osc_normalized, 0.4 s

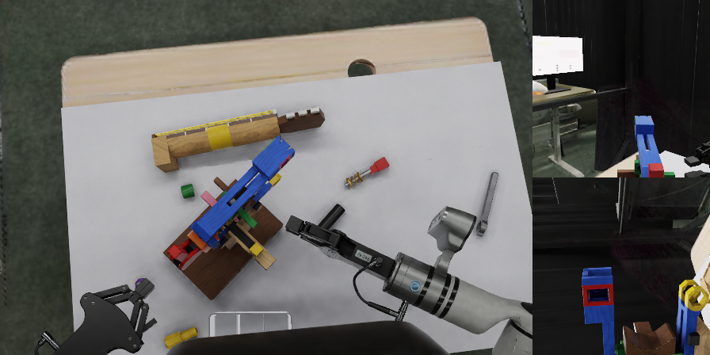R 231 -37 211, 53 84 -7, -6 -5 -100, 20. L 170 157 289, 65 -73 -21, -75 -67 0, 0. Camera 147 14 1018, 19 -2 -98, -11 -99 0

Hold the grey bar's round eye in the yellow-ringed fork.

[0.000, -0.224, -0.094, -0.201, 0.142, 0.045, 0.45, 0.000, 0.000, 0.000, 0.000, 0.000, 0.000, 1.00]
